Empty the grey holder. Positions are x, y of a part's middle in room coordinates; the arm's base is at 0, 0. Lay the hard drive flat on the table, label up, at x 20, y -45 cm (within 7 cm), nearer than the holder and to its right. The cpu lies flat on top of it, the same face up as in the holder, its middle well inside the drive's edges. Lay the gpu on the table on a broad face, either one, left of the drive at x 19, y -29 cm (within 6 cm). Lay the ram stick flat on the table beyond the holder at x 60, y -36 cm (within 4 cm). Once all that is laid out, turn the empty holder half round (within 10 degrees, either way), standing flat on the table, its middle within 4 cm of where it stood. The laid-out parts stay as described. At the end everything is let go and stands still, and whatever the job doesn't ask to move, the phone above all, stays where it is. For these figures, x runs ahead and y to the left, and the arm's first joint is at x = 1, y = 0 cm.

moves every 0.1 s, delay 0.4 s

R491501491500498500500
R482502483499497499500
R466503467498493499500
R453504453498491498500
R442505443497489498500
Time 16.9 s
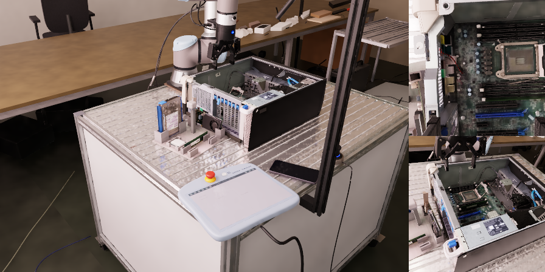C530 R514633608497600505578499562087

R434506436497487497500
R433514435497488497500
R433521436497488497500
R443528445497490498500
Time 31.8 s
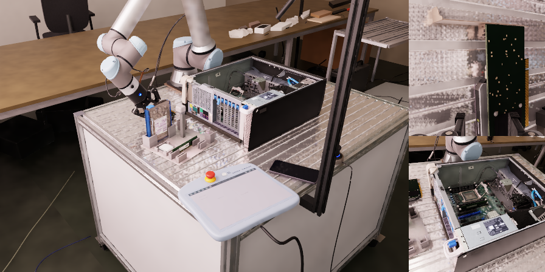C530 R445683608547580537563440550044

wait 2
R500492500499495500500
R499484499497491500500
R498467498492481500505
R496452496489473500505
R494438495485465500508
R493428495483460500508
R493422494481456500506
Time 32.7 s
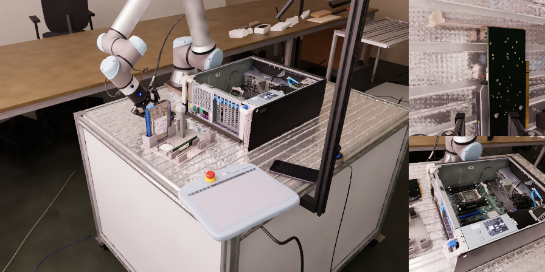C530 R445680608544581538559442556044

R493419494481454500506
R495422489480453500506
R497426485480452500505
R501436475480452500500
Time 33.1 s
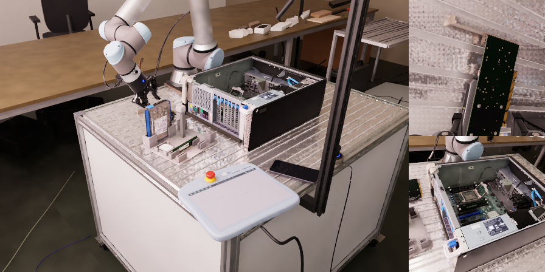C530 R443667607534586539541449576052

R504445466480452501500
R510460453480452501500
R514471441480452501500
R519484430480451501500
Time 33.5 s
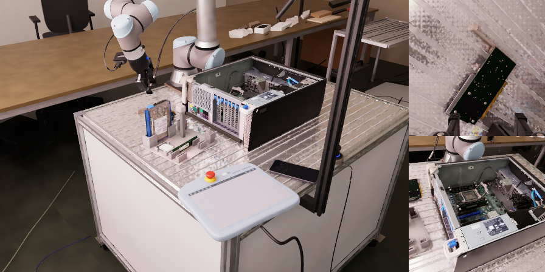C530 R442647603517593534503466594058

R522493421480451500500
R524500419481453500500
R524503419481456500500
R522504430484463500500
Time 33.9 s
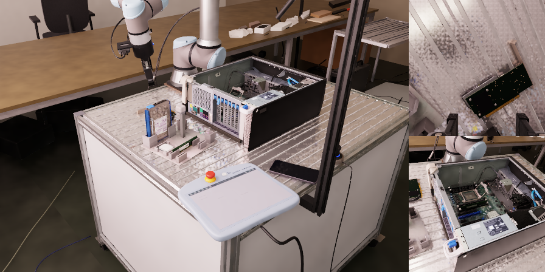C530 R444640592506597524469479593058

R519504441486469500500
R514502459491478500500
R509501474494486500500
R505500486497492500500
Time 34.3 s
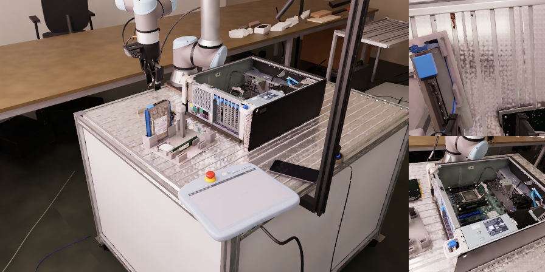C530 R449640573500600509436493577058

R503499493498496500500
R502499496
R502499498
hold
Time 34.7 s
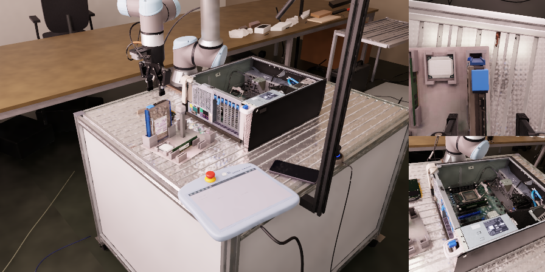C530 R452641564499600502424498565058

hold
hold
hold
hold
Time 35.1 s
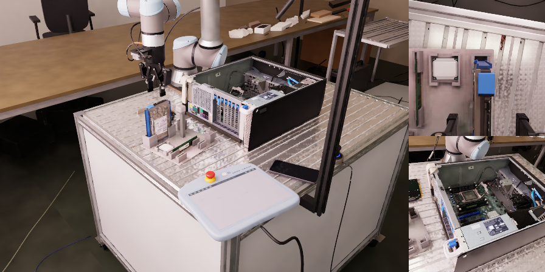C530 R452641563499600501423499564058

hold
R500511501
R501522501
R502536501
R502548501
R502549501
R501547501
R501538502
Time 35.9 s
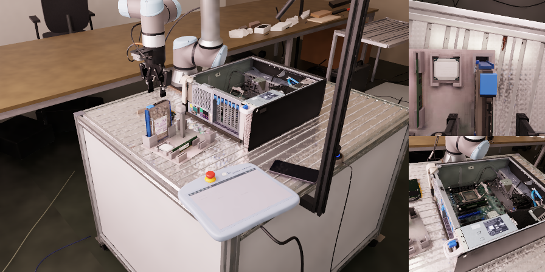C530 R453643563499600500423499564058

R501530502
R500520501501501500460
R500513501501501500460
R500507501501501500460
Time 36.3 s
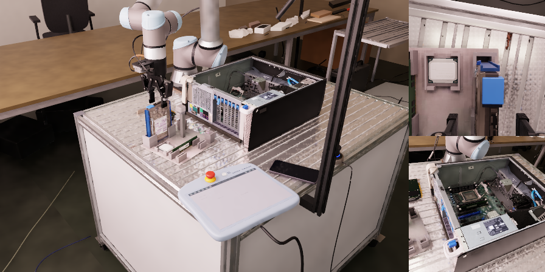C530 R453655563499600500423499564058

R500504501
R500502501500500500460
R500500501500500500471
R500494501500500500475
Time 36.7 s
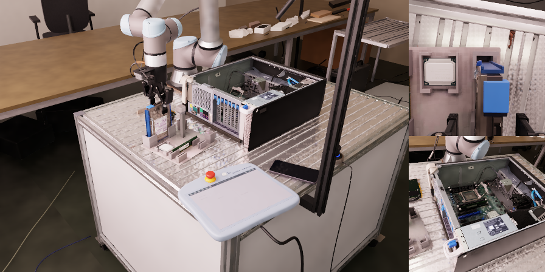C530 R453658563499600501423499564043

R500489501500500500475
R500475501500500500475
R500462500
R499453499
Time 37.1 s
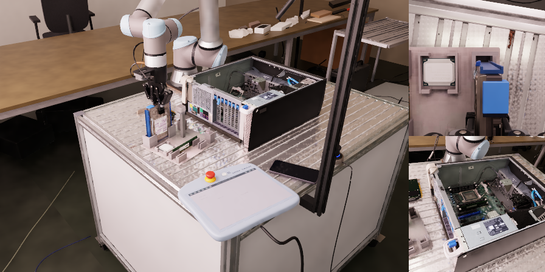C530 R453659563499600501423499564025

R499450499
R499460499
R499472499
R499483499
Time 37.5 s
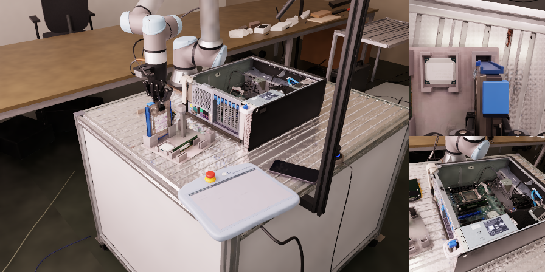C530 R454652563499600501423499564025

R499490499
R499494499
R499495499
R499496499
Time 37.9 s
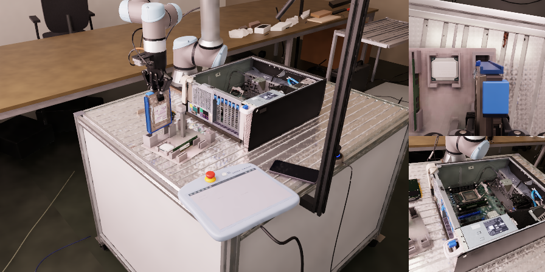C530 R453645563499600501424499564025

R500497499
hold
hold
hold
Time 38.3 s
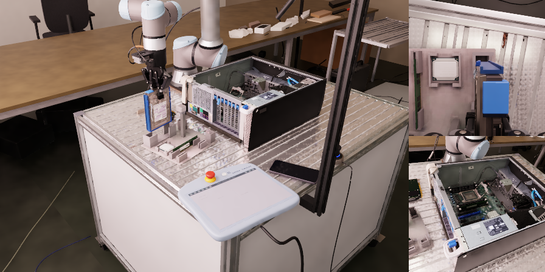C530 R453643563499600501423499564025

hold
hold
R492501507497500496490
R484501513494500492490
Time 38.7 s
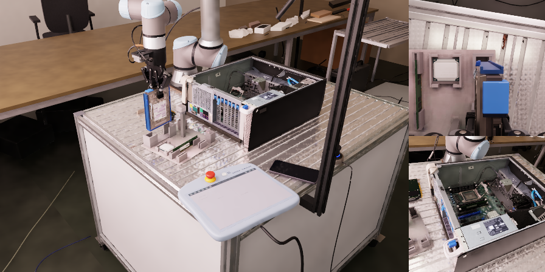C530 R453643563499600500423499564025

R470502525488500484490
R458503535483500478490
R449506543478500473490
R443508548475500470490
R441512550473500469490
R440515550471500468490
R442519549471501467490
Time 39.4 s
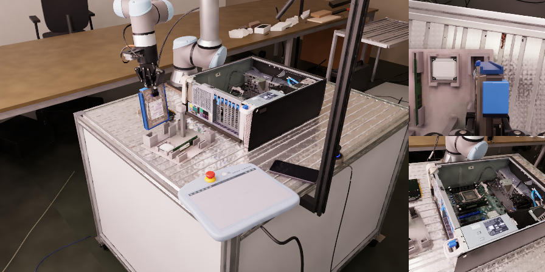C530 R444644571517598488425520563025

R443522547471501467490
R451531540473501470490
R458538534476502473490
R469546525480502478490
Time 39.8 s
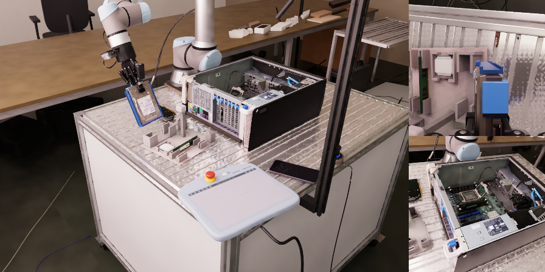C530 R431647582539587470433549556025

R478553518483502481490
R486553512487501485490
R491552509490501487490
R495544506493500491490
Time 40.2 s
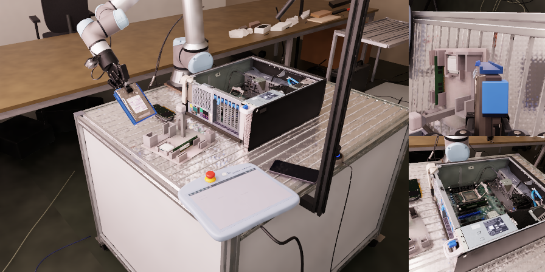C530 R419654591558567454448574543025

R498536504496500494490
R499529503500500500514
R499524503504500505511
R498522503508500509522
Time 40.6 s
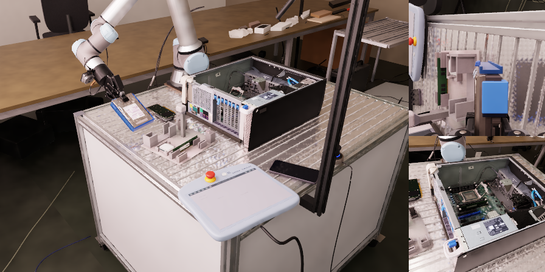C530 R416667594565554447458584535025

R498522504511500513522
R497522504513500515528
R497522504514501516522
R495521505514501516521
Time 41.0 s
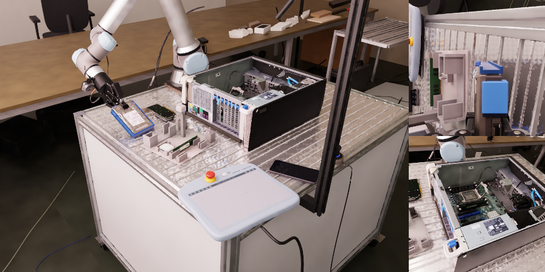C530 R415673594564555447457583535030

R494520506513501516520
R488516511511500513510
R483512515509500510509
R479508518507500508500
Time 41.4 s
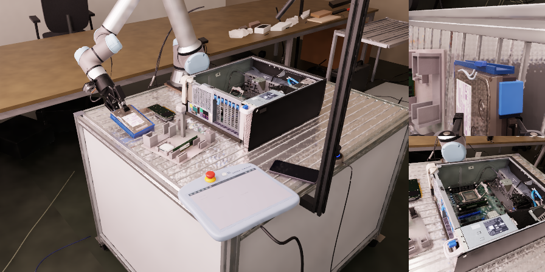C530 R414679595557568454447573543057

R477505521505500506500
R481503517504500504500
R487502512502500503500
R493501507
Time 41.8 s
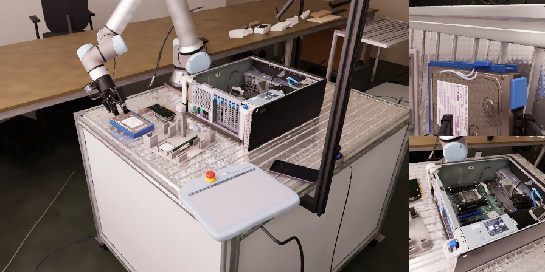C530 R410682598548578461440562550067

R497501504
R498500502
hold
hold
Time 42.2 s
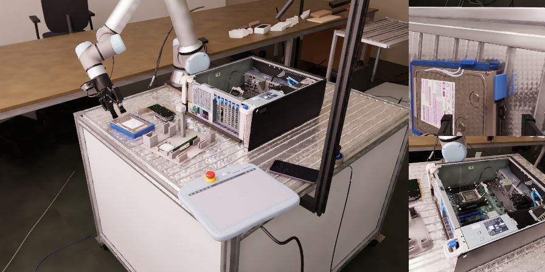C530 R407683601546580462438559551067

hold
hold
hold
hold
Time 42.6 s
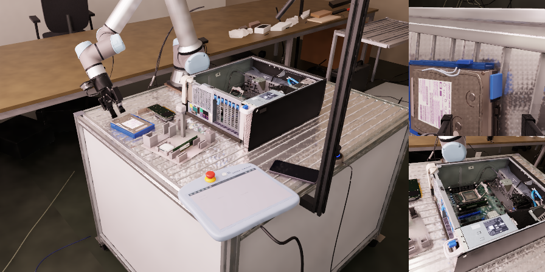C530 R406683602546581462438559551067

R503494498503504499500
R505488495506508499500
R509476491511515499495
R512466487516521499495
R518457482520528500491
R522451477524533500491
R530454467524537501494
R537459459524540502494
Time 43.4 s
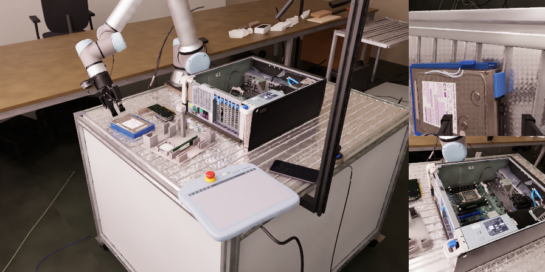C530 R408678600543583465444555562065

R547472449522541503500
R554482441520542504500
R560491436518543505500
R563496433517543506500
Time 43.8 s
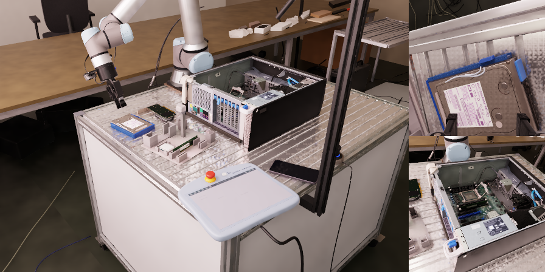C530 R415667593533590472466539586058

R565499431517543507500
R566501430517543507500
R567501430516543507500
R568502429516542507500
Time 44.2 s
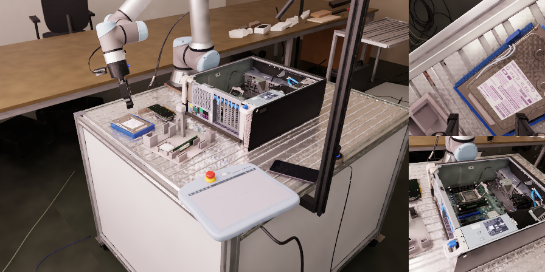C530 R427664581522595477494525597057

R566502433516541507500
R563502436515539506500
R554502446513533505500
R546502454511528505500
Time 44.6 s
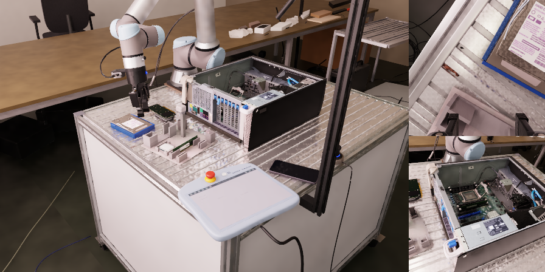C530 R442664564510599486528511595057

R532502468507519503500
R520502480505512502500
R511501489503506501500
R506501494501503501500
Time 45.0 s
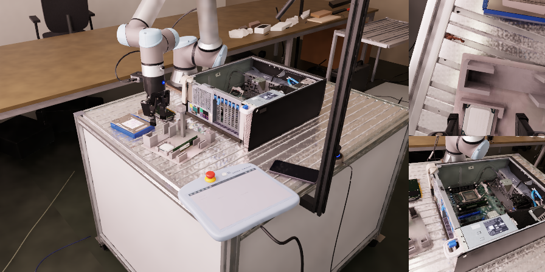C530 R458665548502600497558501582057

R503501497
R501501498
hold
hold
